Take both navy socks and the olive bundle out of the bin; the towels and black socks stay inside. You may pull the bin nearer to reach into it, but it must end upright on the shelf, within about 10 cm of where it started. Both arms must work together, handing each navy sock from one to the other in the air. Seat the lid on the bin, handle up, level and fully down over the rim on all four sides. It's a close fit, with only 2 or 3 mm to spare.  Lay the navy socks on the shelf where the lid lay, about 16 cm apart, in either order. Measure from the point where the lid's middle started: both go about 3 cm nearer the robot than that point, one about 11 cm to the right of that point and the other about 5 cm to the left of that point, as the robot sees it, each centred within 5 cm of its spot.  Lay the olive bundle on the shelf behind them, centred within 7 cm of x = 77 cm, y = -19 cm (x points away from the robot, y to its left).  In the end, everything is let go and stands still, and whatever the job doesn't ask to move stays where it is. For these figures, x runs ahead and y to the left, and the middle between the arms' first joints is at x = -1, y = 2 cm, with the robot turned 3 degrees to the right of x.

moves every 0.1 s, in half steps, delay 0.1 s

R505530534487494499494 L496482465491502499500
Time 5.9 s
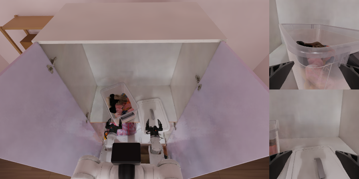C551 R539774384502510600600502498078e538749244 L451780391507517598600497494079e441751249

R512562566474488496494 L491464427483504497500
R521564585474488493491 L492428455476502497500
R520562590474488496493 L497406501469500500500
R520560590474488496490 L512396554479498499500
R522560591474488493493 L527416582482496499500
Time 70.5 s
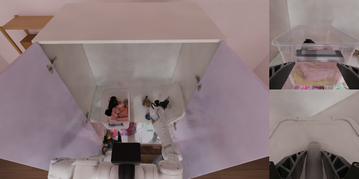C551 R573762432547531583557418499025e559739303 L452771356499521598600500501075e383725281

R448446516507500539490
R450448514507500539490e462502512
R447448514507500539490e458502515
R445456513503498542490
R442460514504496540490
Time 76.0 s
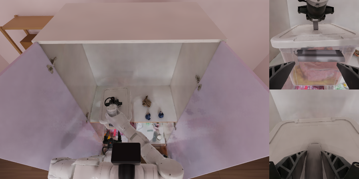C551 R449759430493550587600500507025e505719316 L452771356499521598600500501075e383725281

R504522498
R505522496494500499490e505494508
R505522496494500499490e506496506
R505520496
R506520494
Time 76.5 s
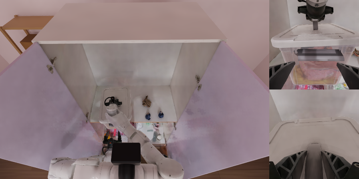C551 R448759430494550586600501507025e505718317 L452771356499521598600500501075e383725281

R506522494
R506522494
R506520494
R506520494
R506522494
R506522494
R506520494
R506520494
R505516496
R502510497498500499490
R502506497
R501502498
R504502500
R508502502e518502509
R508504502e516502508
R510500503
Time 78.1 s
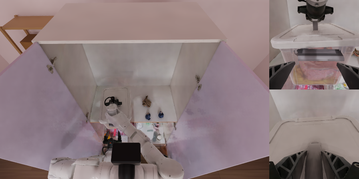C551 R449760430493551586600501507025e506718318 L452771356499521598600500501075e383725281

R506502501
R504504500
R504504500
R504504500
R504504500
R504504500
R504504500
R502504501
R502502501
hold
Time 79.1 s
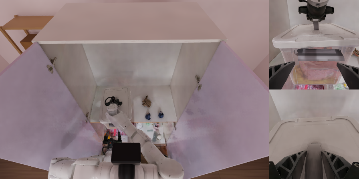C551 R449760430494551586600500507025e507718318 L452771356499521598600500501075e383725281

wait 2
R503504499502500504490
R503510499502500508490
R503516499499500509490
R503518499499500506490
R503512499
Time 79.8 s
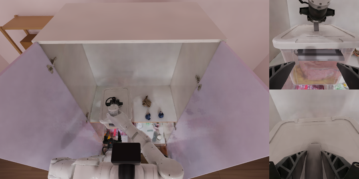C551 R449761430492549587600504507025e508720318 L452771356499521598600500501075e383725281

R501508498
R501506498
R501506498
R501506498
R501506498
R501506498
R501506498
R501504498
R501504498
R501504498
R501504498
R501504498
R501504498498500499530
R500504500498500499530
R502500501500500500525
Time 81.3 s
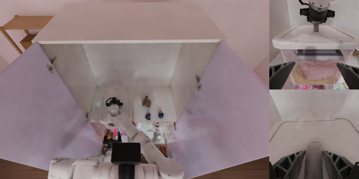C551 R450763430492550586600505507049e508720318 L452771356499521598600500501075e383725281

R496492502502500501506
R496492502
R496492502
R495490501
R497464482
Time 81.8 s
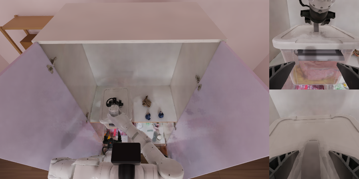C551 R450764430492551586600505507054e509721317 L452771356499521598600500501075e383725281

R500438462
R517440449507498504500
R534452444511500505500
R560472440517502503500
R568478438520500503500e591564455
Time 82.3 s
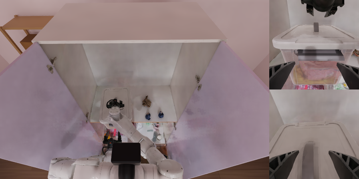C551 R457750418491544590600506507054e519733311 L452771356499521598600500501075e383725281

R546496463512500500500e561534476
R516498489
R498492499
R497492501
R499492502
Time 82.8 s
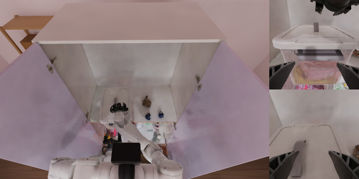C551 R463750413491540591600505508054e528739306 L452771356499521598600500501075e383725281

R499492502
R499492502
R499492502
R499492502
R499494502
